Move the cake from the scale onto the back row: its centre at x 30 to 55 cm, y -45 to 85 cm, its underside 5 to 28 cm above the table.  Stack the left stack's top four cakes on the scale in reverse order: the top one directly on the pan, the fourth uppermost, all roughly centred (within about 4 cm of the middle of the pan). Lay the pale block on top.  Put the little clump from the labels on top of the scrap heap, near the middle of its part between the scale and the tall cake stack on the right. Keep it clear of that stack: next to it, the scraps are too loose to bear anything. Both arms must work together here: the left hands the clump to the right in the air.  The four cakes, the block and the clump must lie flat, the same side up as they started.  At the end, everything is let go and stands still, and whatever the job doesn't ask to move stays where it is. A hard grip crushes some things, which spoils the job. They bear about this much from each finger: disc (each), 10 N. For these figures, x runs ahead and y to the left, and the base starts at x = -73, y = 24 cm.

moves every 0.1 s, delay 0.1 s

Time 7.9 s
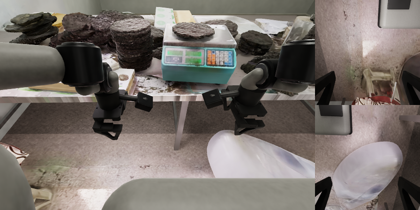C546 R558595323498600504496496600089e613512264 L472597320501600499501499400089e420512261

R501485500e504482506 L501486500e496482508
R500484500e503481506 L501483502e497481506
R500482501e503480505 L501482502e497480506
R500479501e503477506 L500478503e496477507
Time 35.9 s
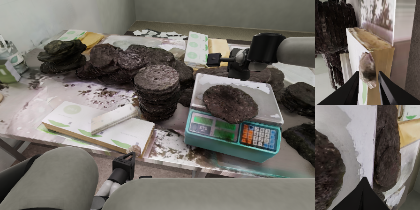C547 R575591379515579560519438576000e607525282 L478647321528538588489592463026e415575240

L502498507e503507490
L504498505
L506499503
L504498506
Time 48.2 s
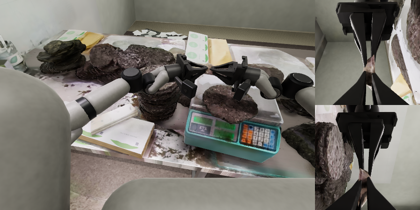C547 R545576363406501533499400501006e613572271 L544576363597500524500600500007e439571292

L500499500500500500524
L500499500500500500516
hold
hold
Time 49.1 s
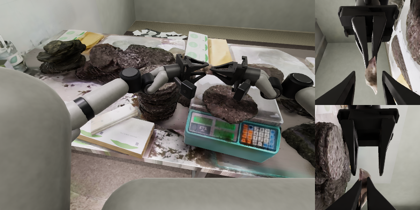C547 R546576362406501533499400500006e613572270 L542575361597501523499600501039e437571290

R518498495 L476507482499493500500
R518499494 L490508471500488498500
R518497495 L497514464499487498500e479514462
R522498496497504497500e510490487 L499521464498487499500e485517463
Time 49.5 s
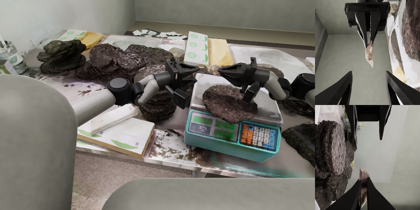C547 R552576360406502534498400500006e615570268 L534577353594499534500600501044e427570280

R525498497494507493500e516479482 L500522467499486500500
R522501496493507490500 L502519469499487500500
R523503496493507490500 L506521472499489500500
R526503497492508489500 L510525476499489500500
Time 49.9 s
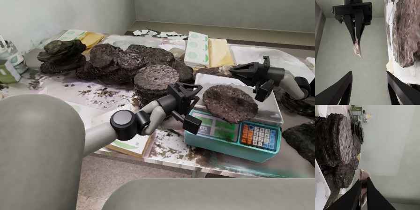C547 R561575359410512541491401507006e620562263 L535584341586499551501600501044e424577268

R523503497492508490500 L511523480499491499500
R522503497493507490500 L515522485499492499500
R523503496493507490500 L517524490500491499500e520523493
R523501498493507491500 L518526492499491499500e522522495
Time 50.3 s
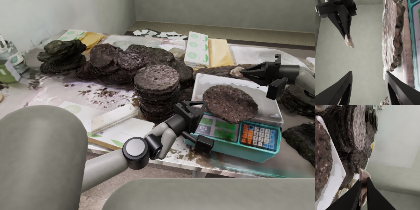C547 R571577359417528549479404519006e624544259 L540594334578499562500600501044e427585261

R525500497492508489500 L511516495499495500500
R530499497491511488500 L503500500
R534497497491511486500 L499497501
R534492500492511486500e489464491 L499497501
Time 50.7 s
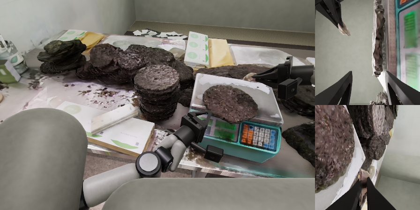C547 R582580357430546554469411534006e621521259 L543601332575501566500600499044e432590260

R534498498490511486500e490472490 L499498501
R533499497490512487500 L499498501
R536499496492513488500 L499498501
R538501493493513489500
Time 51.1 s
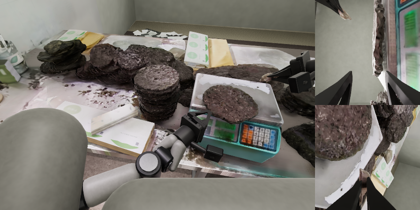C547 R596580357449564557460423551006e617509257 L543600332574500567500600499044e432590260

R521501494496508494500
R521501494498509498500
R527503493499512501500e498495493
R528503494499511500500e499496494
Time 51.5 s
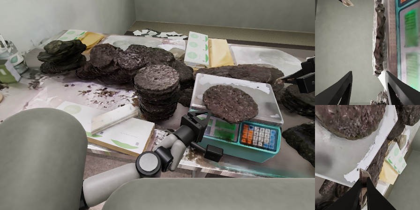C547 R607582353463571559463430561006e614503255 L543600332574500567500600499044e432590260

R528499496501511500500
R530501494501513500500
R530504492500512500500
R530502493501512500500
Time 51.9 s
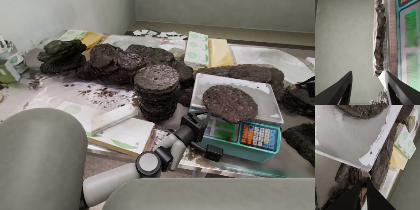C547 R618585350473572563473431567006e613501253 L543600332574500567500600499044e432590260

R533503492501514501500
R530504492500513500500
R529502493500512500500
R532504491500513500500
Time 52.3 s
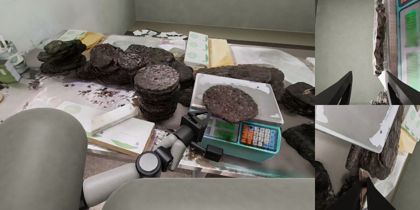C547 R629587347483572567484431571006e612501253 L543600332574500567500600499044e432590260

R531505490500512500500e503503495
R529505491501512500500e504504494
R531504493501513500500
R527503494500512500500
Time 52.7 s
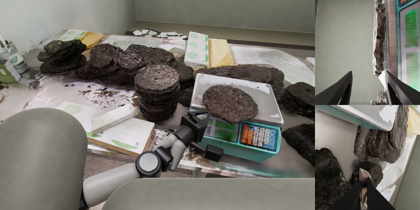C547 R642590342496573568496432573006e613502252 L543600332574500567500600499044e432590260

R529505492500512500500
R531508489499513501500
R529507490499512500500
R528509490499512501500
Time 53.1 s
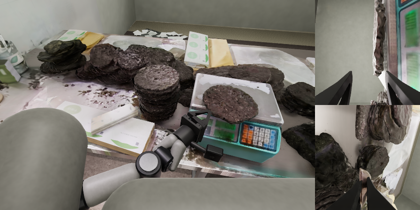C547 R654592339508573568508431572006e613503251 L543600332574500567500600499044e432590260

R527509490499512501500
R529509488499512500500
R514506494499507501500
R512505495499506501500
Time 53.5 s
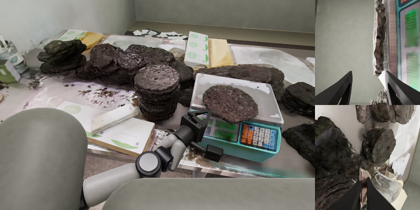C547 R664595336518573566518432571006e614505252 L543600332574500567500600499044e432590260

R513504495499506501500
R515504494499506501500
R512504495499505501500
R509504496499505501500
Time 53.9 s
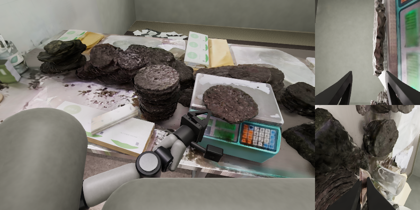C547 R669596334522573565523432569006e615506252 L543600332574500567500600499044e432590260

R507504496499504501500
R506503497500503501500
R506503497
R505503497500503501500
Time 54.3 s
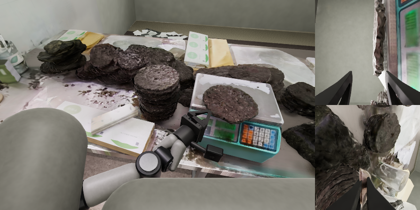C547 R671597333524573563526432569006e616507253 L543600332574500567500600499044e432590260

R505502498500503501500
R504501498
R503501498
R502501499
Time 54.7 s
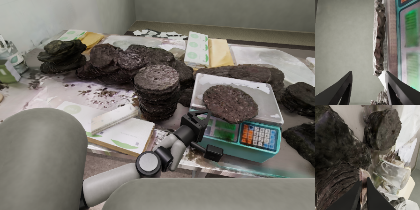C547 R673597333526573563527432568006e616508253 L543600332574500567500600499044e432590260

hold
hold
hold
hold
R501512505501501500500 L509509508
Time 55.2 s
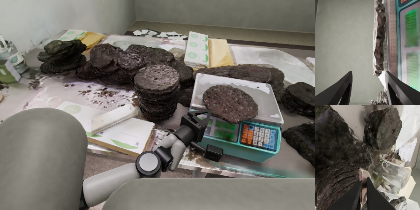C547 R674598333526573563528432568006e616509253 L543600332574500567500600499044e433591261

R502524510502501499500 L517518516
R501532512503500499500 L520522519
R502532513504500499500 L519508516
R504530513504500498500 L517501513
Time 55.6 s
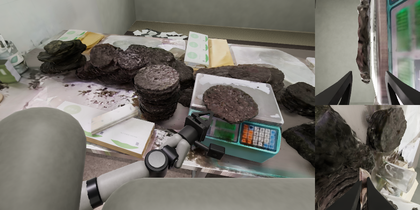C547 R674607336527572564529431566006e619516255 L548607337574501567500600500044e439595263

R502527512503500498500 L514497512
R500517507 L508499508
R501511506502500499500 L507500506e509505499
R504509508503500498500 L507501505e509506498
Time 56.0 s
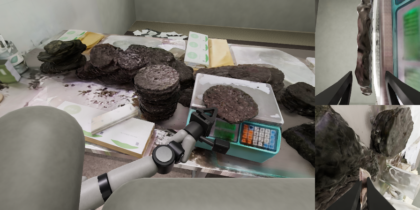C547 R675618339527571565529430565006e623527256 L553606341574498567501600501044e444598265

R504509508503500498500 L507502506
R500511505 L508503502
R501508504502500499500 L506502503
R502503505 L504501503
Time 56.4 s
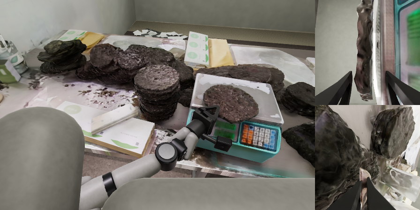C547 R675622341528569566528428563006e624532256 L555606343574498567502600501044e447599266

R502502504 L503502503
R501502504 L503502503
R502501504 L503502502
R502502503502499499500 L503501502
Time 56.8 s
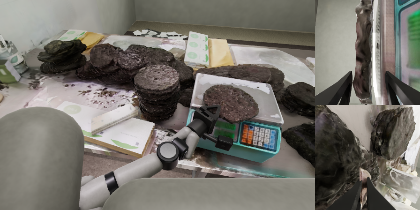C547 R676624342528568567528427562006e624535257 L556606344574498567502600500044e448600266

R502502503 L503501503e505504496
L503501502499501501495e505504496
R499498503 L502502501499500500495
R499496503 L502502497499501500495
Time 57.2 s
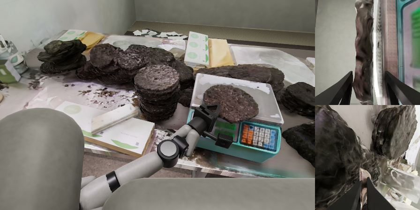C547 R677626342529568567528427562006e624537257 L556606345574499567501600501041e449601266

R499496502 L502501498499501500495
R499496502 L502501498499501501495
R499497501 L501501499499501501495
R500498501 L501501499499501500495
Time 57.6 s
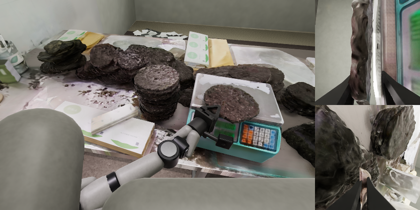C547 R677625343529567568527426562006e624537257 L557606345574499567501600500033e449601265

R500498501 L500500499500500500495
R500498501 L499500501500500500495
L499499501500500500495
L499499501500500500495
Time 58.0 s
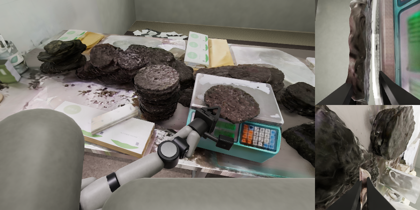C547 R677625343529567568527426562006e624537257 L557607344575499566501600500026e449601265

L500499500500500500495
L500499500500500500495
hold
L500499500500500500508
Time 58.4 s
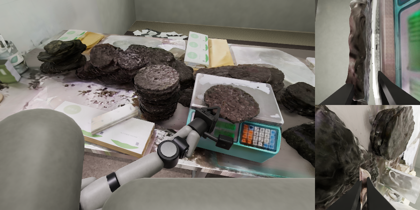C547 R677625343529567568527426561006e624537257 L557607345575499566501600500024e449601265

hold
hold
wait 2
R500509499 L500484500
R500518499 L500469500
